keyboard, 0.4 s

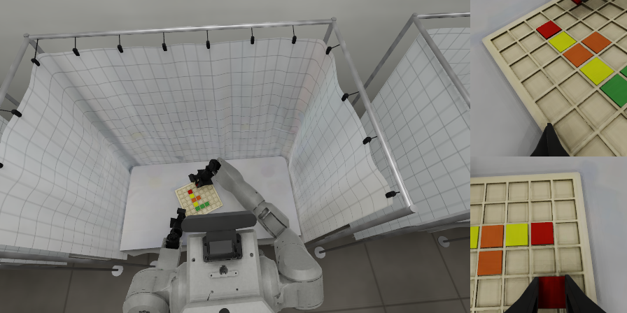R -223 1318 468, -58 77 -27, -42 0 91, 22. L -291 1336 301, 7 62 78, 98 11 -17, 0. Camera 1355, 0 90 45, 100 0 0

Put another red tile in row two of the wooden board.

R> a8 f7 s6 x7
